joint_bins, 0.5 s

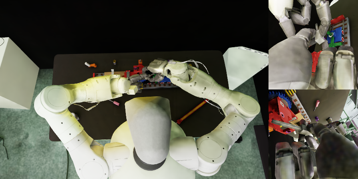R joints 74 -49 17 109 -95 26 -9, 427 -33 248, -11 42 -90, -91 -40 -7, 11, tips -28 -87 194, -25 -103 195, -15 -76 99, 4 -80 92, 22 -87 79. L joints 126 -32 -49 113 68 -18 -7, 426 -31 248, 26 -96 -10, 1 10 -99, 27, tips -34 86 194, -32 120 193, -12 79 97, 5 80 91, 24 86 80. Camera 3 52 1301, 32 -1 -95, -7 -100 -1

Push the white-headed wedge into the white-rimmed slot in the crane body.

128 128 128 128 128 128 128 9 128 128 128 128 128 128 128 128 128 128 128 128 128 128 128 127 128 128 128 128 129 129 2 130 132 126 129 123 126 128 128 128 128 128 128 128 128 128
